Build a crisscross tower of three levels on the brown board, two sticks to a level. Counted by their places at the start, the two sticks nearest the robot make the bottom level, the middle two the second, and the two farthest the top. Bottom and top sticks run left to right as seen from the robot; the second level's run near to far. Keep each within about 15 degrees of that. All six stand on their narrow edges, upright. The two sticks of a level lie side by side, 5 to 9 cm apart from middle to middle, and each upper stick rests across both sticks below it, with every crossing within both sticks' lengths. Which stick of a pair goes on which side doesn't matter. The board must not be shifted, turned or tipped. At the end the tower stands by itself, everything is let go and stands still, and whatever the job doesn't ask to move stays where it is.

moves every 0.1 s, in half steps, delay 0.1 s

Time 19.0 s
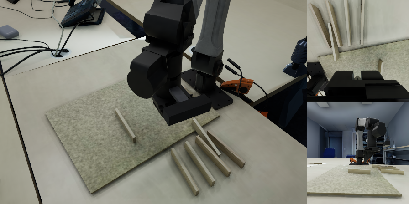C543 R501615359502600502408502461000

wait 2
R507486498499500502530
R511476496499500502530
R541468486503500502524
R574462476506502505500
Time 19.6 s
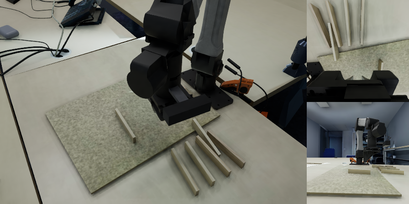C543 R501615358502600502408503460030

R602464465507504508500
R612470465509510512500
R596482473509516512500
R579492479507520510500
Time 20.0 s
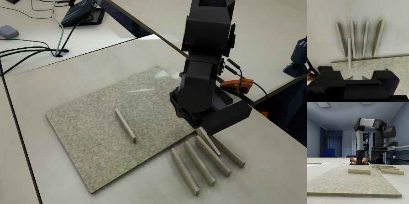C543 R518612352500600506412503453029

R544504488506520509500
R519508495504518508500
R504504495501514508500
R500500497501510506500
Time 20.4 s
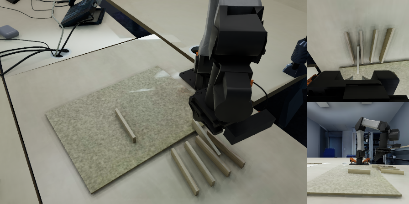C543 R526614350499600510409503458029

R500500497501506506500
R501498496499504504500
R500498497499504504500
R498498496
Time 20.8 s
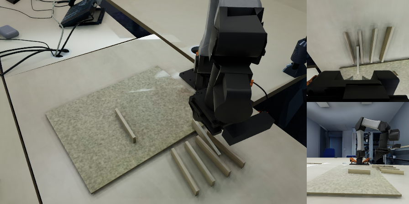C543 R526614350498599510408503460029

R498498496
R500498497
R501498496
R501498496
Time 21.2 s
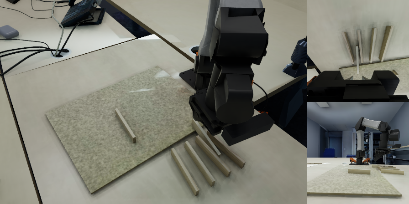C543 R526614351497599510408501461029

R499498494
R498498496
R499498494
R499498494
R499498494
R498506496500498500500
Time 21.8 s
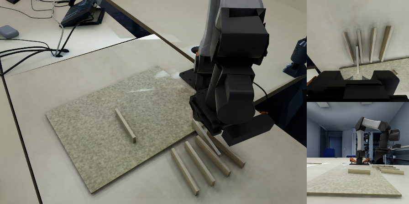C543 R526614350497599510408501461029

R500512497
R500526497500494500500
R498538499500492500500
R499548504503492500500
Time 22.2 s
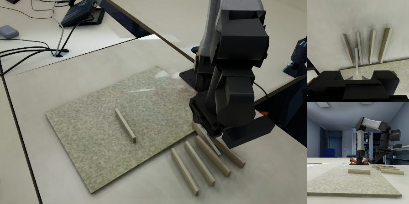C543 R525615349496600509408500461029

R499556512506492499500
R499548512504492498500
R498540509501492498500
R500526507500494500500
